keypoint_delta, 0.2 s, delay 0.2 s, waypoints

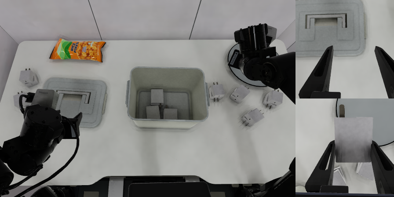R 320 511 349, 33 70 63, 91 -5 -42, 47. L -221 499 160, 5 71 71, 100 0 -7, 61. Camera 673, 0 92 38, 100 0 0

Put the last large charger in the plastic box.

R397474431494501494471497524 L500500500505499500496499501
